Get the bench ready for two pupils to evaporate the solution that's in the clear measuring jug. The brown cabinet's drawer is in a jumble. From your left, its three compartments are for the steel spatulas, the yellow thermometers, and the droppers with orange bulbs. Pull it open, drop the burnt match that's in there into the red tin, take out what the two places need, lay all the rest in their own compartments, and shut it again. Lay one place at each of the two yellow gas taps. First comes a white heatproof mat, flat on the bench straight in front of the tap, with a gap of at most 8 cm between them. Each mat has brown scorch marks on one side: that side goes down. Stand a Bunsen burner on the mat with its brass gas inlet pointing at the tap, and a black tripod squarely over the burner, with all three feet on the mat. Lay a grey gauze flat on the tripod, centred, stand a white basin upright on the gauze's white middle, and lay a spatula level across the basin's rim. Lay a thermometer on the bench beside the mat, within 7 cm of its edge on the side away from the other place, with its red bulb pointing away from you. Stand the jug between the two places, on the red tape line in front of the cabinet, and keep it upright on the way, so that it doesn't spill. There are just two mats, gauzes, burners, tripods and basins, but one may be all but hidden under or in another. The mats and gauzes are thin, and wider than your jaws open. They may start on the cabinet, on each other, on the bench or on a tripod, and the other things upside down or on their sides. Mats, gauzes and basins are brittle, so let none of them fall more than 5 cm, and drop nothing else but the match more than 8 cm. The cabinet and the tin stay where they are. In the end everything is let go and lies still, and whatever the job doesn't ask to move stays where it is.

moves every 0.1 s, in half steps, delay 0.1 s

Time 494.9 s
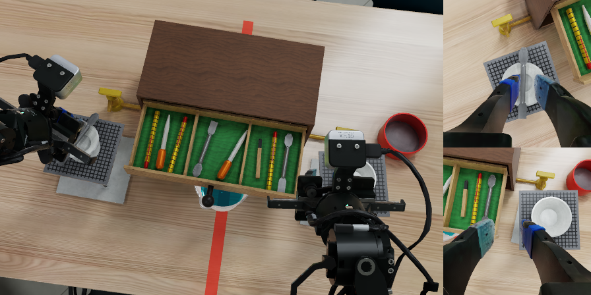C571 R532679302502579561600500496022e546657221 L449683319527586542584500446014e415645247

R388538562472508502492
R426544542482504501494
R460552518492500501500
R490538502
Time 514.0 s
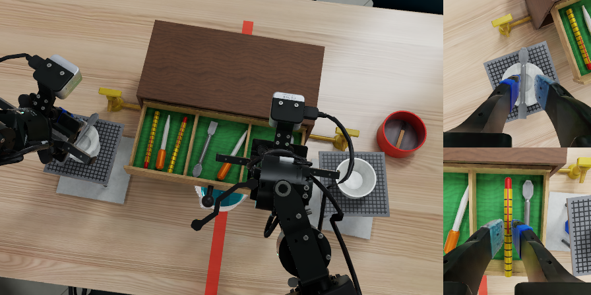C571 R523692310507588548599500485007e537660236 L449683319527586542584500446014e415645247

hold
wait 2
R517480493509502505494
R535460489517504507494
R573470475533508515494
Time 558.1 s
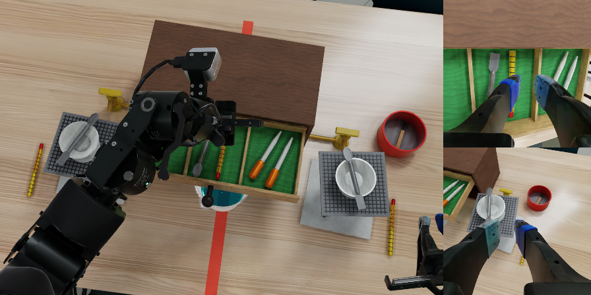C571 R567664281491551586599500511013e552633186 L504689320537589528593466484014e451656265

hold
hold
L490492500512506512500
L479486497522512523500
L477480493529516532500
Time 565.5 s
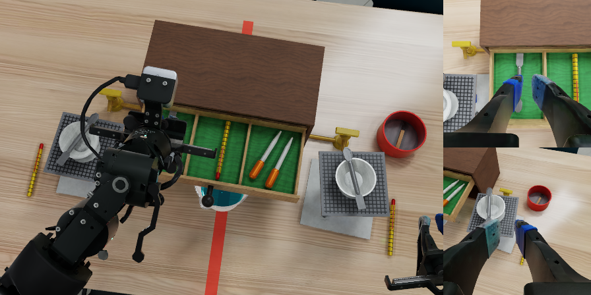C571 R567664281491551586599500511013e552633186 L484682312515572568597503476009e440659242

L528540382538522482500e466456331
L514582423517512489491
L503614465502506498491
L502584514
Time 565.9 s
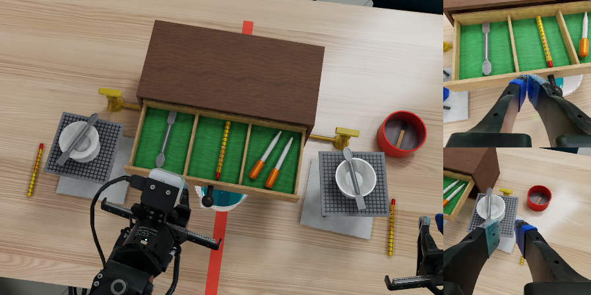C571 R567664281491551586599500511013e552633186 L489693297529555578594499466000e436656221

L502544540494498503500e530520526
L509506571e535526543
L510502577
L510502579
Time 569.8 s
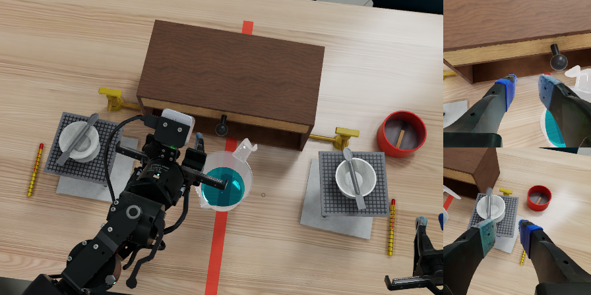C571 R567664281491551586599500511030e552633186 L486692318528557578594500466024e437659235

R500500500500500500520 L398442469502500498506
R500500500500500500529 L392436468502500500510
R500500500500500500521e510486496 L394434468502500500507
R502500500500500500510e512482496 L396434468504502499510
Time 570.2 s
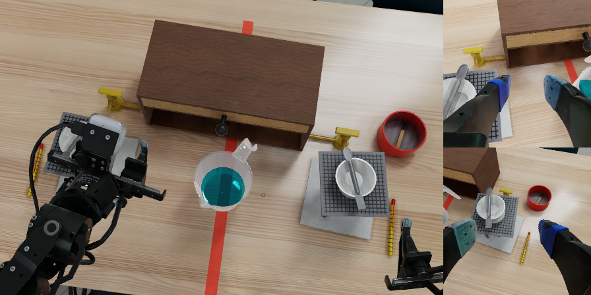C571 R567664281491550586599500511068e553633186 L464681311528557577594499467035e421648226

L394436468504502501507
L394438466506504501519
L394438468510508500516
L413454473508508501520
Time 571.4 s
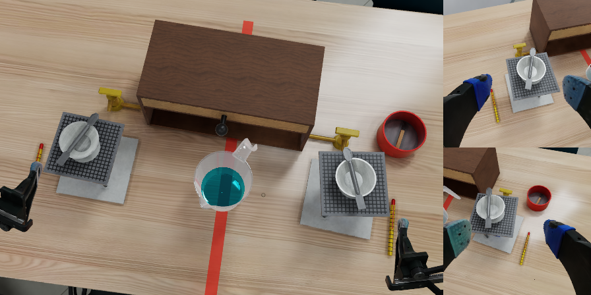C571 R567664281491551586599500511069e554631186 L435664302535551579591500459069e414627208

hold
hold
hold
hold
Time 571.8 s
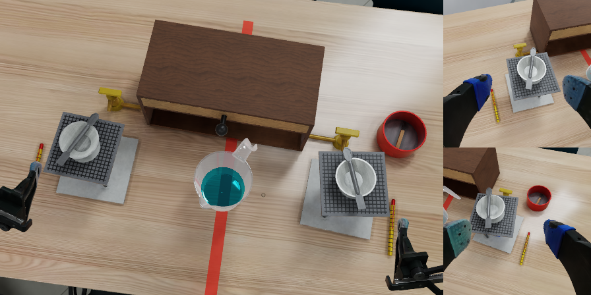C571 R567664281491551586599500511069e554631186 L435664302535551579591500459069e414627208

hold
hold
hold
hold
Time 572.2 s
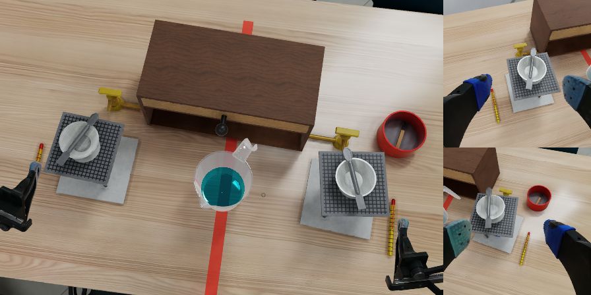C571 R567664281491551586599500511069e554631186 L435664302535551579591500459069e414627208

hold
hold
hold
hold
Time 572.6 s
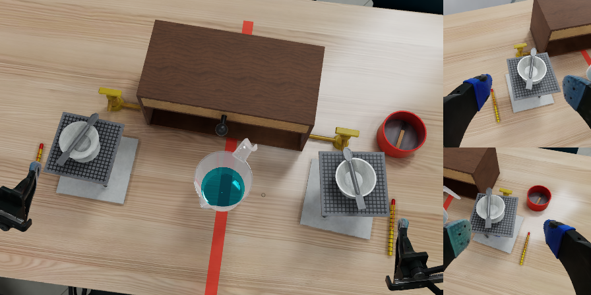C571 R567664281491551586599500511069e554631186 L435664302535551579591500459069e414627208

done
